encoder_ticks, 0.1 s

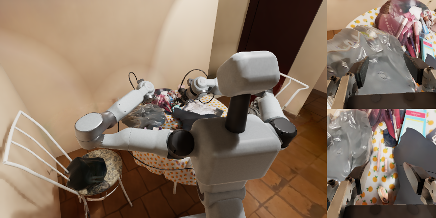R joints -145 -67 122 106 154 -10 71, 509 114 136, 48 30 -82, 22 -95 -22, 59. L joints 122 13 -98 -118 -146 23 -54, 545 300 166, 67 -8 -74, 17 -95 26, 59. Camera -443 329 821, 80 -11 -59, -13 -99 -1
399,1281,3437,3249,3795,1929,2853,59,3432,2198,929,703,385,2306,1439,59

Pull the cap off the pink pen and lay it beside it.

403,1287,3441,3255,3796,1930,2852,60,3432,2198,929,703,385,2306,1439,60
